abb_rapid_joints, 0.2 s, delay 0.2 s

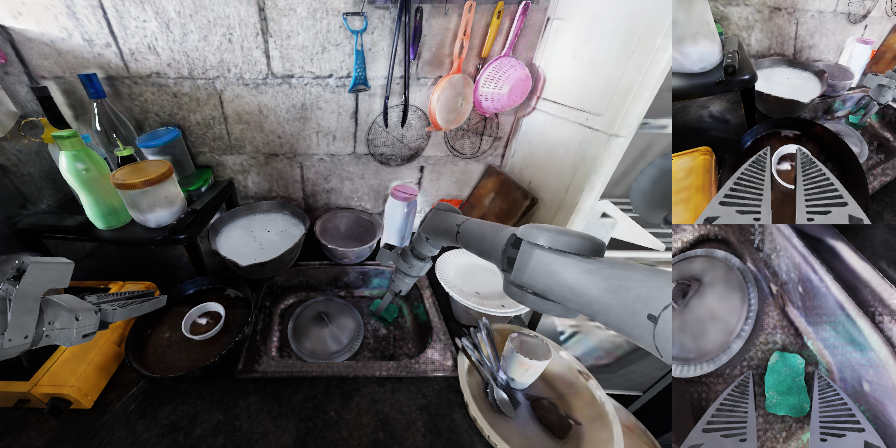R joints 12 -16 -79 -32 24 -37 54, 610 -131 -89, 5 29 -95, 83 -54 -12, 76. L joints 101 42 -57 -129 -46 46 -40, 418 400 177, 72 -38 -59, -42 -91 7, 31. Base. Camera 50 26 625, 81 -1 -58, -1 -100 0
T_ROB_R: MoveAbsJ [12.5,-15.8,-78.9,-32.0,23.9,-37.5,54.2], vmax, fine, tool0;
T_ROB_R: g_MoveTo 76.2;
T_ROB_L: MoveAbsJ [101.5,42.3,-57.3,-128.8,-46.2,45.8,-39.8], vmax, fine, tool0;
T_ROB_L: g_MoveTo 30.7;
Set_base [0.0,0.0,0.0];

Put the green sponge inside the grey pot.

T_ROB_R: MoveAbsJ [12.3,-14.8,-78.7,-30.2,23.5,-36.5,54.5], vmax, fine, tool0;
T_ROB_R: g_MoveTo 78.2;
T_ROB_L: g_MoveTo 33.8;
